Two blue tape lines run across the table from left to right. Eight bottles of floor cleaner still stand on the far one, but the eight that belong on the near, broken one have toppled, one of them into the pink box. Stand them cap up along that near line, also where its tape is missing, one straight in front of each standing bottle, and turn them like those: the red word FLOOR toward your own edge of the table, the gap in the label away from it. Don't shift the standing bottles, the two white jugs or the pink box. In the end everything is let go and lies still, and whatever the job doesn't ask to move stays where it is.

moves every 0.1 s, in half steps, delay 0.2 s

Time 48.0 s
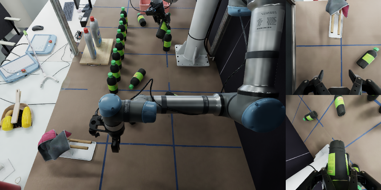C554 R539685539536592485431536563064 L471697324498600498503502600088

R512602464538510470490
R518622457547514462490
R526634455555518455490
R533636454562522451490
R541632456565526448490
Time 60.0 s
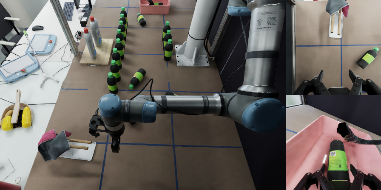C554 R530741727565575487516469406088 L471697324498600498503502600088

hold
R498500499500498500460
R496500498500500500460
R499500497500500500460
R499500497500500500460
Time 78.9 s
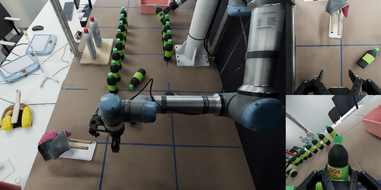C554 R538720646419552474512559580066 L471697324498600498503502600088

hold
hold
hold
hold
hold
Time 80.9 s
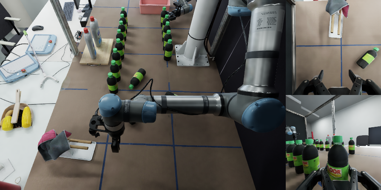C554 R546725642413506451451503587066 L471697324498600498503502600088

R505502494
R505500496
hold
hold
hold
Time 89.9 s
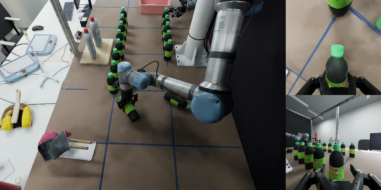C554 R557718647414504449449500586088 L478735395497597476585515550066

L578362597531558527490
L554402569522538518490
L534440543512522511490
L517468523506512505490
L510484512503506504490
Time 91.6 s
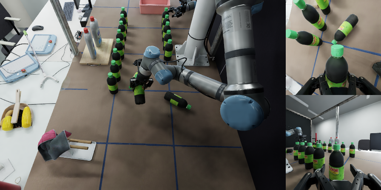C554 R557718647414504449449500586088 L492716417474597501594525522066

L590536708538500518490
L618524727549496514490
L647510735558492510490
L622502688549492505490
L647488697558488501490
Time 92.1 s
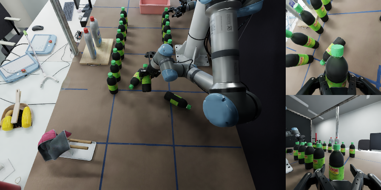C554 R557718647414504449449500586088 L506722450464591520591530528066

L661476688564484495490
L670464680566480490490
L662458657562478485490
L630462618550482486490
L589472576533486488490
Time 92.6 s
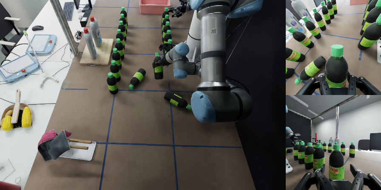C554 R557718647414504449449500586088 L530720479462581545589518542066

L552482543520492492490
L526490523511496497490
L511494513
L505496507
L502498505
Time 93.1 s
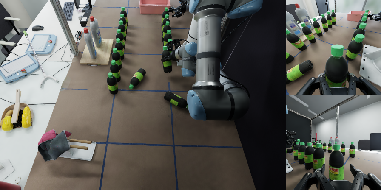C554 R557718647414504449449500586088 L541717488463576554587507549066

hold
hold
hold
hold
hold
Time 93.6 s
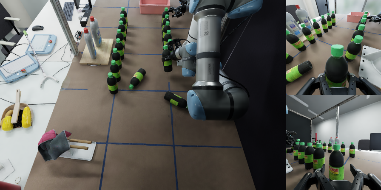C554 R557718647414504449449500586088 L541716489463575555587507549066

hold
L500502500
L503506508504502502490
L504512518512504504490
L507520531520506506490
L513526541527508509490
L517530545533510510490
L519532546538510513490
L522530543542510515490
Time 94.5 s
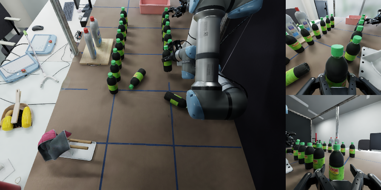C554 R557718647414504449449500586088 L542719493463569562588506547066

L523528534544508516490
L525526526544506514490
L523522517544506514490
L520518508541504512490
L519514503536502512490
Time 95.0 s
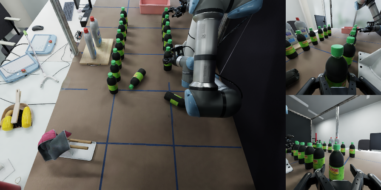C554 R557718647414504449449500586088 L545724498461551577590503544066

L515510497529500509490
L511506497521500507490
L509506496513500505490
L508506497508500502490
L505506498
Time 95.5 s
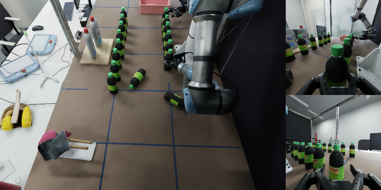C554 R557718647414504449449500586088 L547725498459536584590500543066

L505506498
L505506498
L504506500
L504506500
L504506500
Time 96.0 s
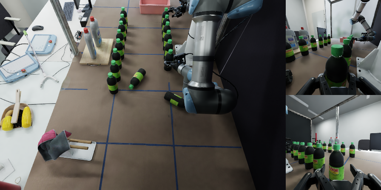C554 R557718647414504449449500586088 L547725498459533585590500544066

L504506500
L505506498
L505506498
L505506498
L505506498
L505506498
L505506498497502501523
L505506498497502501523
L505506498497502501523
L505506498498502499523
L505506498498500499523
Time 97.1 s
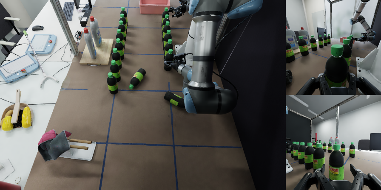C554 R557718647414504449449500586088 L547725498459533585590500543066

L503502499498500499509
hold
hold
hold
hold
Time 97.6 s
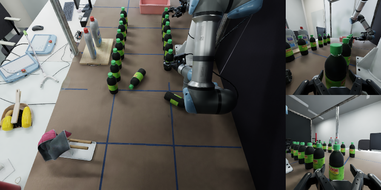C554 R557718647414504449449500586088 L547726498460534585590500543088

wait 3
L503502495498500499500
L508506480494496495500
L518512457485492490500
L528516429474486484500
L538514402466482480500
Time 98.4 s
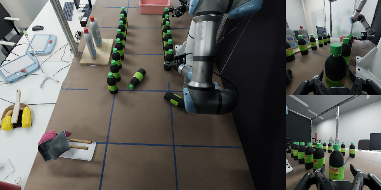C554 R557718647414504449449500586088 L548726497459536584590500544088

L541506379459478479500
L541492361454476480500
L537474352449474485500
L528454352448476491500
L517434360450478496500
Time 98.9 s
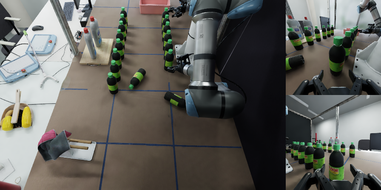C554 R557718647414504449449500586088 L554727480456556570585500553088

L505418374453482503500
L497410394461484506500
L490408416468488510500
L487416439475492509500
L489434460482496509500
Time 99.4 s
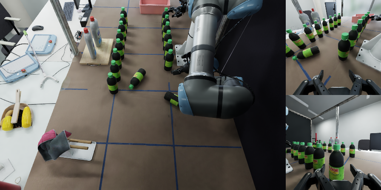C554 R557718647414504449449500586088 L556717461450571549578514561088

L492456476488498505500
L495474488494500503500
L497488494
L499494497
hold
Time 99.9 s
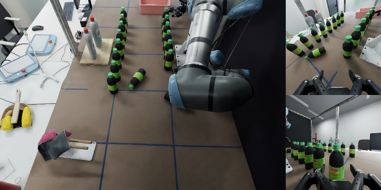C554 R557718647414504449449500586088 L554709456447573543577521561088

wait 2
L502506492501498498500
L509520473503494495500
L517538446507488490500
L527556410513482484500
L528570377517476477500
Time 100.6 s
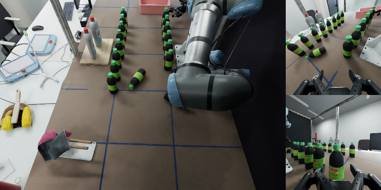C554 R557718647414504449449500586088 L555710454447573542576520562088

L527576349522472471500
L518574329524468467500
L505566318525468466500
L491552319524468467500
L479540333523470469500
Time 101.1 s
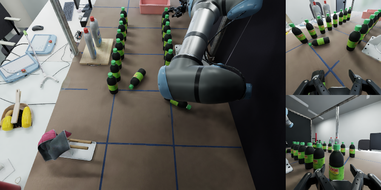C554 R557718647414504449449500586088 L559720434451576543569503573088

L472526359520474474500
L473516396515480481500
L479510432511488488500
L486506461505494494500
L492504480
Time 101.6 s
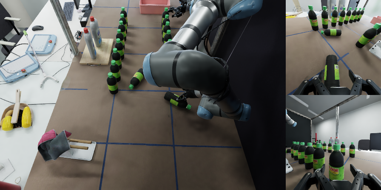C554 R557718647414504449449500586088 L556725412456578545557486581088

L497502489
L498502495
hold
hold
hold
